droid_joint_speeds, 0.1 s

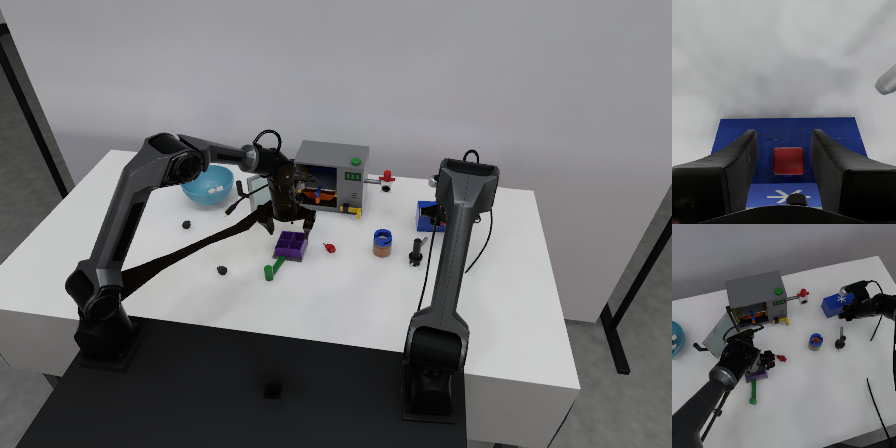R joints -12 133 -84 18 22 -29, 512 -336 52, 45 5 -89, -10 99 0, 38. L joints -37 131 -93 10 49 -41, 395 52 70, 17 -1 -98, 1 100 -1, 85. Camera -498 -229 888, 75 13 -65, 18 -98 0

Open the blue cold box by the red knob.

[0.00, 0.00, 0.01, 0.01, -0.01, -0.01, 0.61, 0.00, 0.00, 0.00, 0.00, 0.00, 0.00, 0.13]
